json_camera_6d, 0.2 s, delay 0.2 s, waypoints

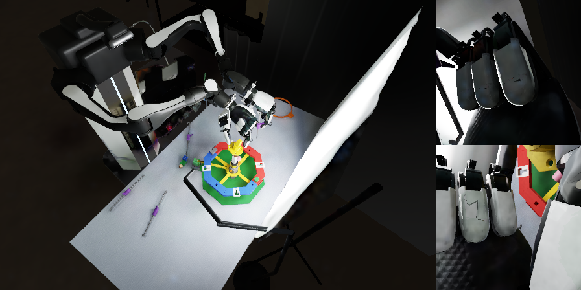R 76 -9 899, -20 97 16, -96 -17 -20, 47, tips 39 103 69, 40 32 75, 23 74 8, 39 72 -5, 53 72 -17. L 181 -84 1038, -9 99 7, 98 10 -17, 13, tips 31 -92 69, 31 -52 72, 20 -74 9, 32 -73 -5, 47 -73 -20. Camera 1024, 0 -54 -84
{"right": {"position": [0.076, -0.009, 0.899], "rotation": [0.169, 0.199, -0.965, -0.964, -0.169, -0.204], "gripper": 0.047, "thumb": [0.039, 0.103, 0.069], "index": [0.040, 0.032, 0.075], "middle": [0.023, 0.074, 0.008], "ring": [0.039, 0.072, -0.005], "little": [0.053, 0.072, -0.017]}, "left": {"position": [0.181, -0.084, 1.038], "rotation": [0.179, -0.054, 0.982, 0.979, 0.104, -0.172], "gripper": 0.013, "thumb": [0.031, -0.092, 0.069], "index": [0.031, -0.052, 0.072], "middle": [0.020, -0.074, 0.009], "ring": [0.032, -0.073, -0.005], "little": [0.047, -0.073, -0.020]}}

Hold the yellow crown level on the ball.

{"right": {"position": [0.073, 0.005, 0.901], "rotation": [0.170, 0.201, -0.965, -0.963, -0.174, -0.206], "gripper": 0.043, "thumb": [0.039, 0.104, 0.069], "index": [0.040, 0.031, 0.075], "middle": [0.023, 0.074, 0.008], "ring": [0.039, 0.072, -0.005], "little": [0.053, 0.072, -0.017]}, "left": {"position": [0.181, -0.084, 1.038], "rotation": [0.180, -0.049, 0.982, 0.980, 0.097, -0.174], "gripper": 0.000, "thumb": [0.031, -0.093, 0.069], "index": [0.031, -0.052, 0.072], "middle": [0.020, -0.074, 0.009], "ring": [0.032, -0.073, -0.005], "little": [0.047, -0.073, -0.020]}}
